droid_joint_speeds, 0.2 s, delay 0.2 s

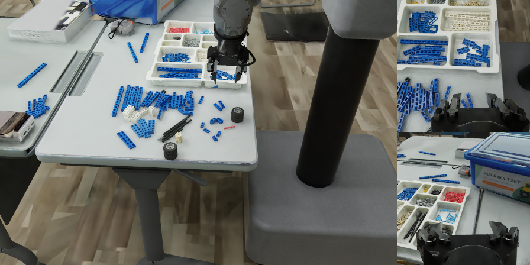R joints -125 68 70 136 31 -27 -25, 290 -334 122, 78 19 -60, 23 -97 -1, 88. L joints 119 41 -53 -123 -62 17 17, 314 137 67, 2 -38 -92, -100 -4 0, 45. Camera 326 934 568, 5 -77 -64, -100 -7 0

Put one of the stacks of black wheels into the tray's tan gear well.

[0.00, 0.00, 0.00, 0.00, 0.00, 0.00, 0.00, 0.00, -0.09, -0.22, 0.11, -0.02, 0.23, 0.01, 0.13, 0.49]
